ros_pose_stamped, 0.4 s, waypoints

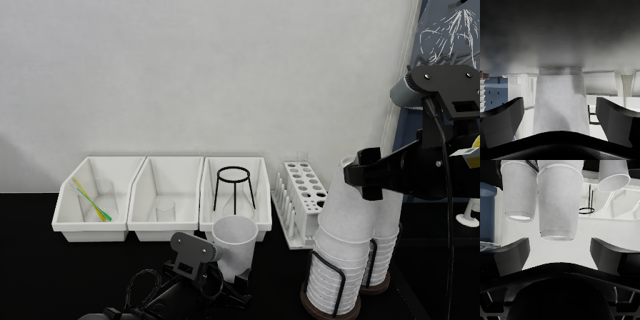R 444 -213 300, 85 16 -50, -18 98 0, 85. L 538 -9 49, 83 -47 -29, 50 87 1, 85. Camera 96 -13 488, 90 -4 -44, -4 -100 2
right_pose: {position: {x: 0.4440, y: -0.2132, z: 0.3004}, orientation: {x: -0.080, y: 0.862, z: 0.046, w: 0.498}}
right_gripper: {position: 0.0846}
left_pose: {position: {x: 0.5382, y: -0.0094, z: 0.0489}, orientation: {x: 0.209, y: 0.776, z: -0.151, w: 0.575}}
left_gripper: {position: 0.0850}

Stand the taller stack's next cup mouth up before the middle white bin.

right_pose: {position: {x: 0.4439, y: -0.2131, z: 0.3004}, orientation: {x: -0.079, y: 0.863, z: 0.047, w: 0.497}}
right_gripper: {position: 0.0858}
left_pose: {position: {x: 0.4843, y: -0.0157, z: 0.0873}, orientation: {x: 0.220, y: 0.745, z: -0.178, w: 0.604}}
left_gripper: {position: 0.0854}
